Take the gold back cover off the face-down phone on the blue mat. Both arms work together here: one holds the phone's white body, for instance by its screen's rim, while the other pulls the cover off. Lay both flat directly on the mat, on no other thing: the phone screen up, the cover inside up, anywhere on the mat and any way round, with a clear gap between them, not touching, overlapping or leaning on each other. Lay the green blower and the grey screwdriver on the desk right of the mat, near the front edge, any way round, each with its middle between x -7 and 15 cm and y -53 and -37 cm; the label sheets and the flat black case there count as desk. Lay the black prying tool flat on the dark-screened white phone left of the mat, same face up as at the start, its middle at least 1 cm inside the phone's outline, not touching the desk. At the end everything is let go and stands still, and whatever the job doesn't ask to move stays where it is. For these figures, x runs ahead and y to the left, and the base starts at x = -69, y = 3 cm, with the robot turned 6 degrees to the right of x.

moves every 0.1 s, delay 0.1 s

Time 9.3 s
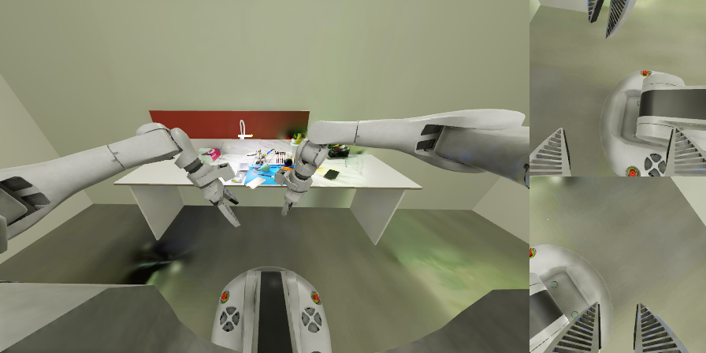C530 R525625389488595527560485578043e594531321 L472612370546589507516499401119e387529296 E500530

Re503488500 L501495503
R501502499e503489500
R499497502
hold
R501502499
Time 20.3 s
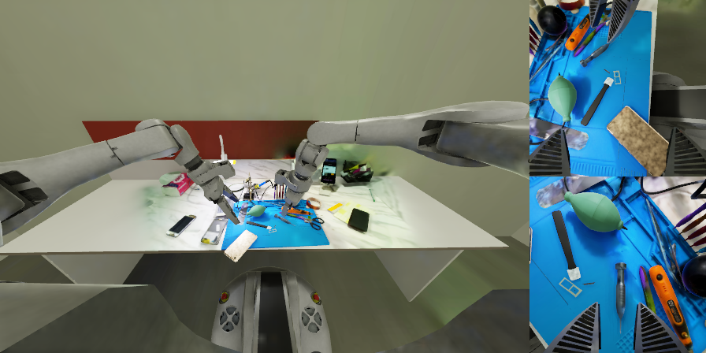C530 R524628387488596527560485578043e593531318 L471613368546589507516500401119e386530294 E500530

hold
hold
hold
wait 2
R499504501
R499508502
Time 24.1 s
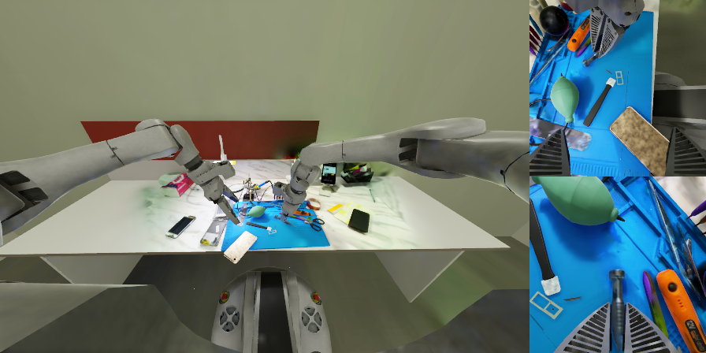C530 R524642391489596527563486577015e590534320 L472610368546589507516500401119e387527295 E500530

R505471500501499500490 L502502501500502501500e501491504
R511473498501497500490 L504505503501503502500e504489509
R520481495500495500490 L508502512502506505484
R526488493500493500490 L512508512502509508484
R533495489500493500490 L520512515502512511476
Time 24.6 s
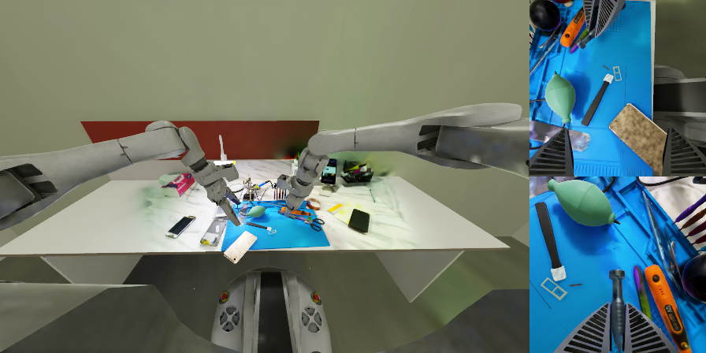C530 R529632389487595527558485580015e596529317 L473614369541591505510501400106e391524300 E500530

R533497489500492501490 L523515516502513513485e538487543
R533497489500492501490 L526515518502514513475e545481543
R533496489500492501490 L524510524504514513484
R532496490500492501490 L525511522503514513476
R532496490500492501490 L526515518502515513485
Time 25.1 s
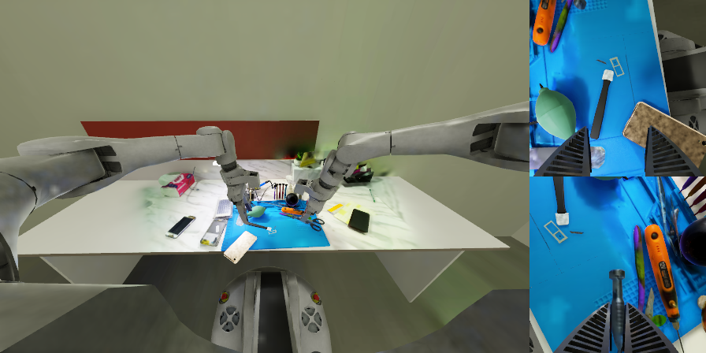C530 R546633382484596524545485588015e611525307 L482624376519598500487502401064e411520318 E500530

R532496490501492501490 L523514516502513512480e556484524
R532496490501492501490 L521512513502511510489e553482518
R531495490500492501490 L517502513502508506490
R531495491500492501490 L512501509501506504500
R531495491501492502490 L505502503500503502500
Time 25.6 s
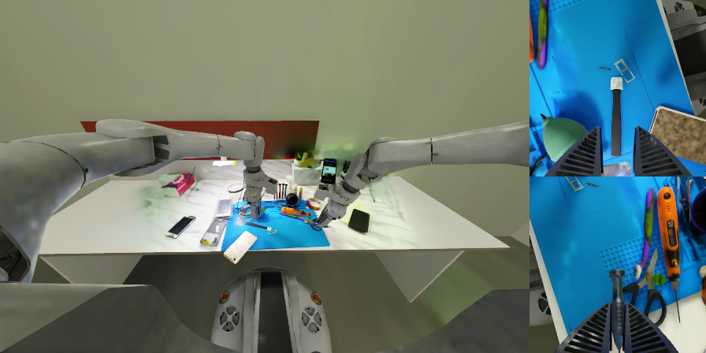C530 R563634375481596521531486594015e622523293 L490631382502600500469501405037e433514327 E500530

R531496490501492502490e516506469 L502501502e510487501
R531496490501492501490 Le509484500
R532498489500493501490 L502494505
R519497496500496501490 L502496503
R517497497500497501490
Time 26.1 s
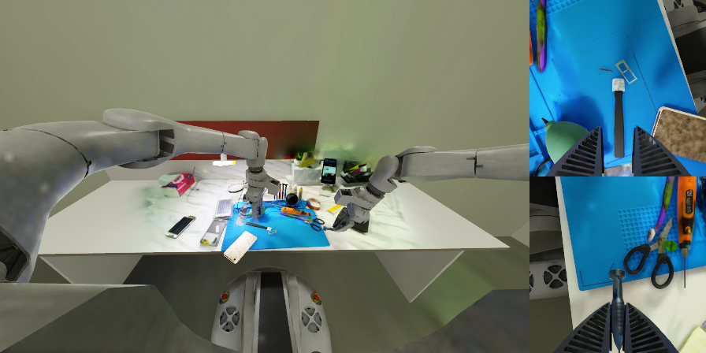C530 R579634369477596518517486598015e629526279 L491631383500600500467500406036e438511328 E500530

R520498494500495500490 L498501500e507488500
R522498495500495500490 Le509485500
R512497499 L503494505
R510498499501498501490
R510498497 L499502499
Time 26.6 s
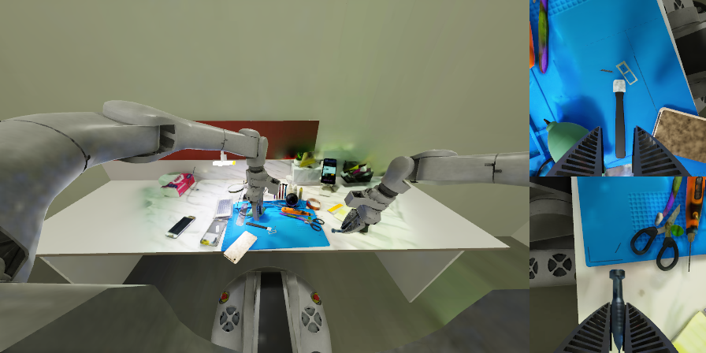C530 R586634367476596516510485598015e630527274 L491631383500600500467501406036e440508328 E500530

R511498497500498500490e501494496 L499502499
R509497499e501491499 Le508488499
R506491507502498501490 Le509487499
R503493506 L501495504
R505497501500499500490
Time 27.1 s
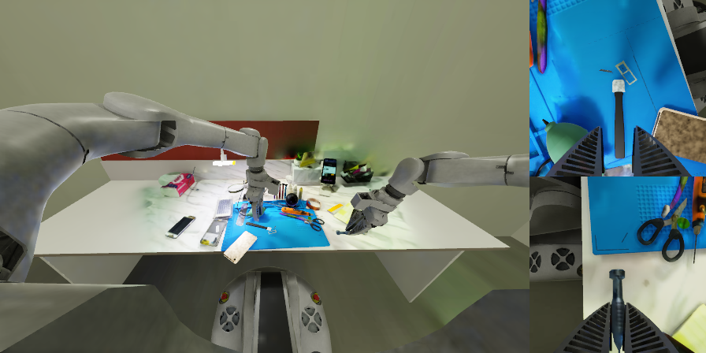C530 R591635365475595516506485599015e631526272 L491631383500600500467501406036e442505327 E500530

R506498499 L498502499
R506498499500498500490 L499502499
R504498500e500493500 Le506493499
R502498501e500492502 Le505494500
R499492509 L501497503
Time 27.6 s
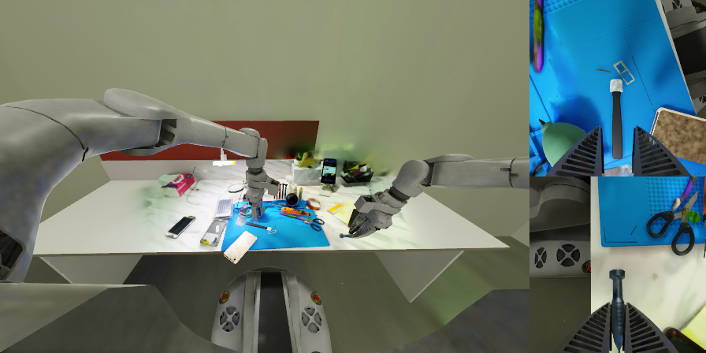C530 R593636362475596514504487599015e631525271 L491631382500600500467500406036e442504327 E500530

R498493507
R499497504 L498502500
R499497503 L498502500
R499498502
R499499501
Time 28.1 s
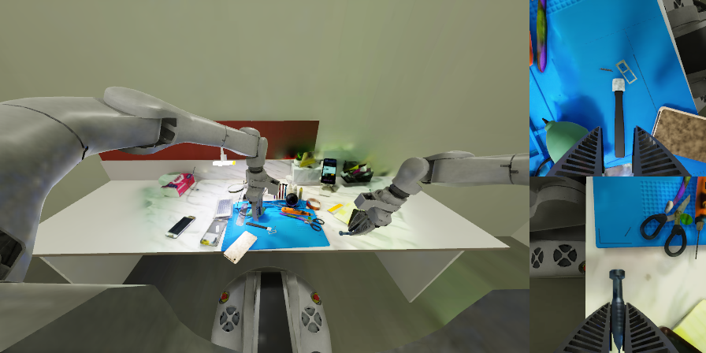C530 R593634364474596515504486599015e631524272 L491631383500600500467500406036e443503327 E500530

hold
hold
R500504500 L500505500
R500509500 L499511500
R500515499 L498519499
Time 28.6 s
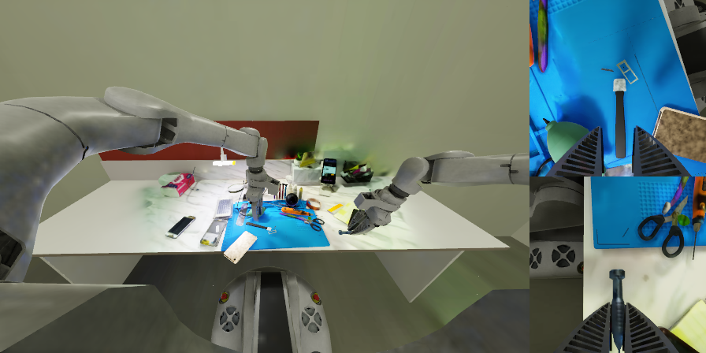C530 R593635365474595516504485599015e631524272 L491632383500600501467501406036e443504327 E500530

R500518498 L498522499
R500516497 L498520499
R500511498e499492507 L498514500
R500508499e499490507 L498512500
R501501506 L498511501
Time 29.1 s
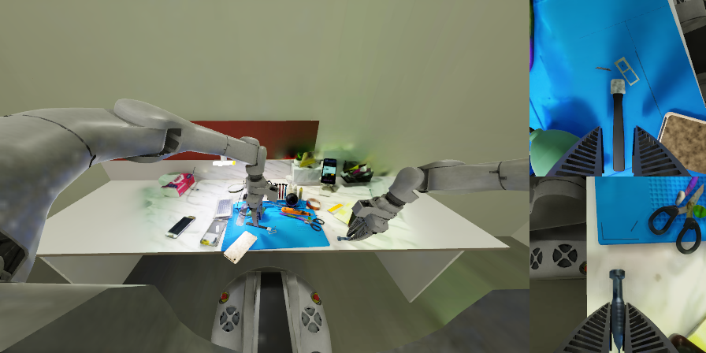C530 R593642363474595514505486599015e631524274 L491640383501600500468500405036e444509328 E500530

R501501504 L498510501e506502501
R501504500 L498509501e506501501
R500505498 L501505501
R500505498e499494504 L500505500
R501505499e499494504 L500506499
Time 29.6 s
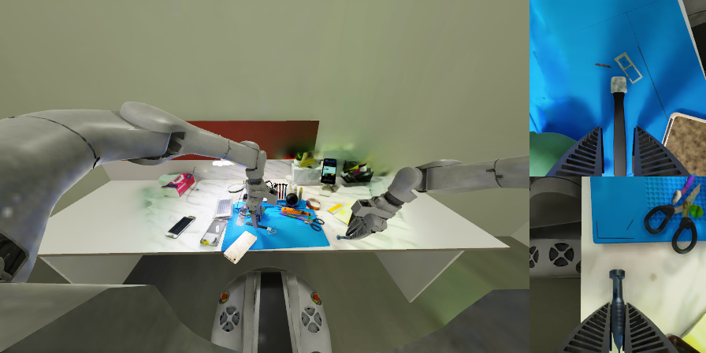C530 R593643364474595515504486599015e630522276 L490644383500600501467501406036e446510328 E500530

R501501504 L500507499
R500500503 L500505499
L499503499
L499502500
L499502500
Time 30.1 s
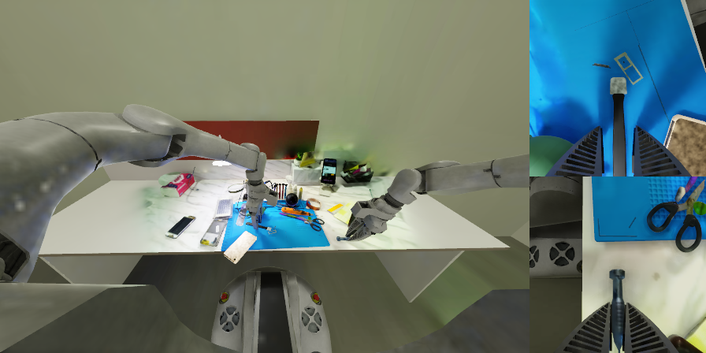C530 R593644364474595515504486599015e630521277 L490645383500600500467500406036e446511328 E500530

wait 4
L500501500
hold
hold
R500500500500500500525 L500501500500500500471
R500500500500500500525 L500501500500500500471
R500500500500500500520 L500501501500500500486
L500500501500500500493
L500500501501500500493
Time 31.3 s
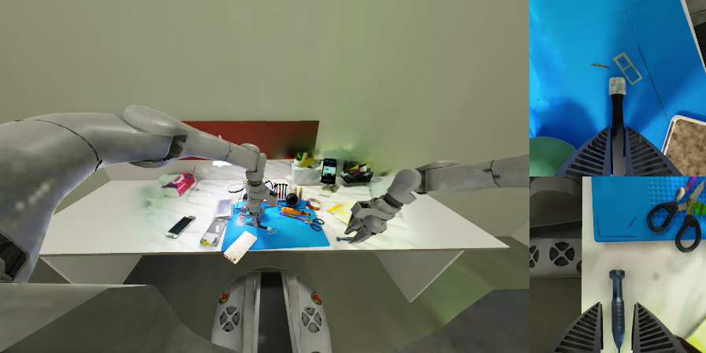C530 R593644364474595515504485599037e630521277 L490646383500600500467500406014e446511328 E500530

L500500501501500500493
hold
R500497500 L500497501
R500493500 L500493501
R501484499 L499484500
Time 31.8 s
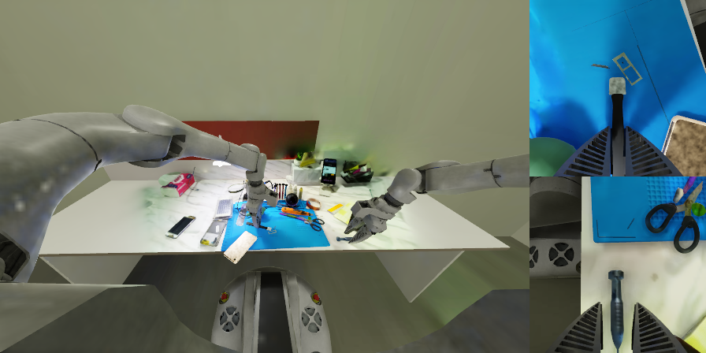C530 R592643365474595515504485599037e630521277 L490645383501600501467501406014e446511328 E500530

R502478498 L498476500
R498474502 L493473501500497500490
R494474504 L488474501500496500490
R486480506501499500500 L479482501499494500490
R478487508501498501500 L473488501499492500490
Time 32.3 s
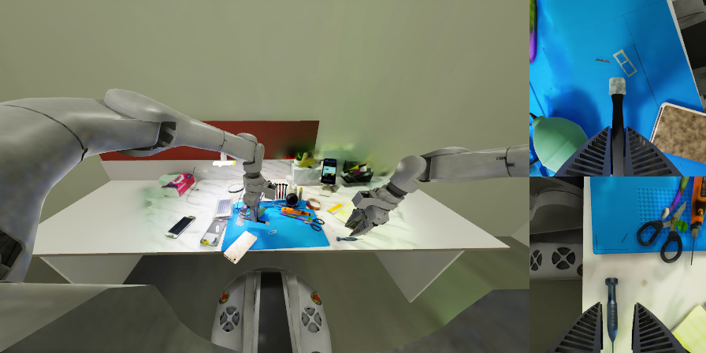C530 R590632365474595515504485599037e630518275 L487636383500600501469501405014e441504327 E500530

R471492511501497501507 L467494500500491500490
R468498510501496501507 L465497500500490500490
R467502508500496501508 L462499500500489500490
R467503508500497501505 L463499501500490499490
R468502509500497500506 L463498500499490499490
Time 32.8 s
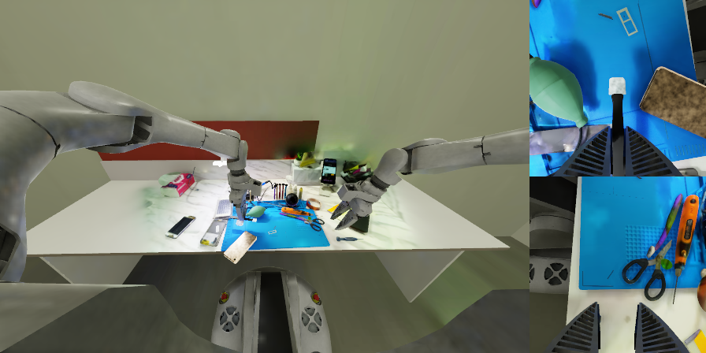C530 R575628372470594517499482598045e628515283 L471634383500600501483501401014e431502325 E500530

R468502509500496500505 L463498500499490500490
R467502509501496501507 L464498500500490500490
R468503510501497501505 L464499499500489499490
R468502510500497501506 L463499500500489499490
R468502510500497501505 L463499500500490500490
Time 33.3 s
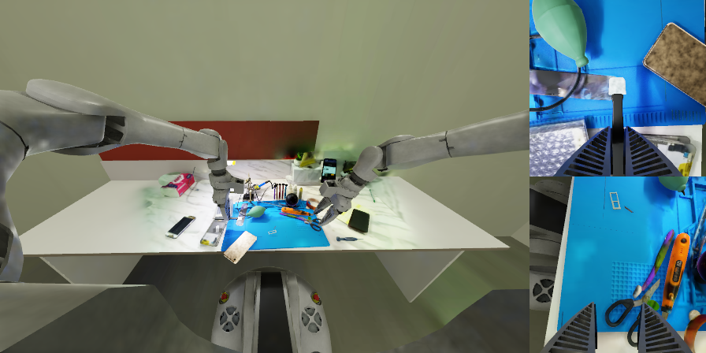C530 R557627378466593517494480598053e622514293 L453634384500600501500501400014e421501321 E500530

R468502510501497501506 L464498500500490500490
R468502510501497500505 L464498500500489500490
R468502510501497500506 L463498500500489499490
R468502511501496501505e484510518 L463499500499490499490
R468502511500496501506e484512518 L463499500499490499490
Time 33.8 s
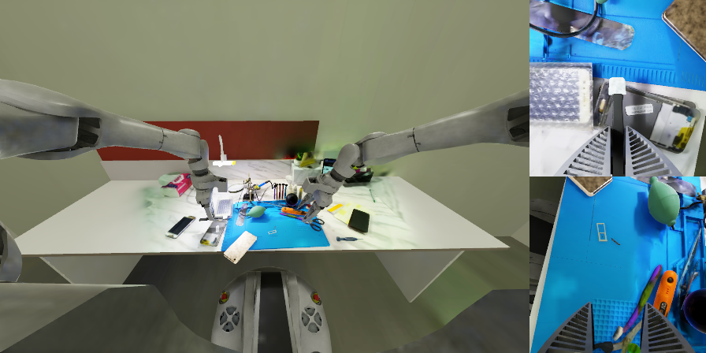C530 R540626384463591517489477597060e615514303 L435634384500600501516501401014e412502317 E500530

R471506508500497500505 L465499501500490500490
R470505507500497500506 L465499500500490500490
R467502509500497501505 L464499500500490499490e486506491
R466502511501497501506 L463499500500489499490e486507492
R466502509501496501505 L462501499500490500490
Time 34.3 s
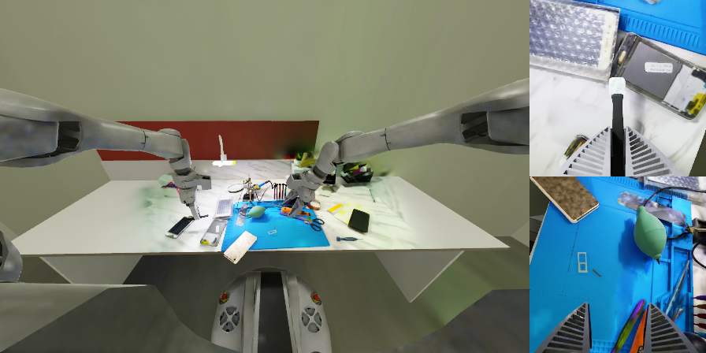C530 R524625390460590517484475596067e606518312 L417634385500600501532501405014e407503314 E500530

R466502510501496501506 L463501499500490500490
R465501510500496501505 L463500499500490500490
R479502503 L478500499499494500490
R481503502500498501505e488511506 L485500499499496499490
R480502504e487512506 L486500500500496499490
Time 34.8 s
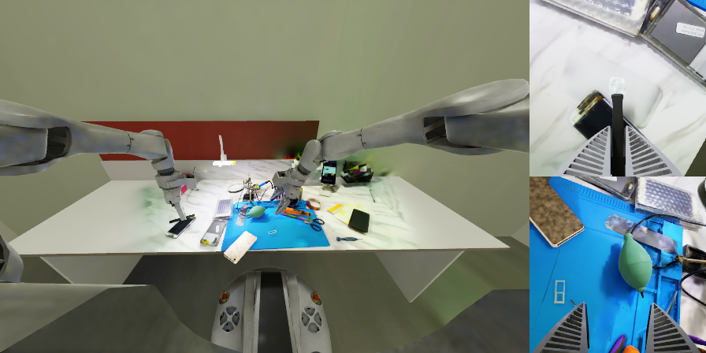C530 R509624396457589516479473594074e596521318 L402634385500600500545500411014e403506312 E500530

R482504504500498500500 L485500500500496500490
R491505502 L491500500
R491503502 L496500499
R490502502 L497500499500499499490
R490501502500498500500 L496500500
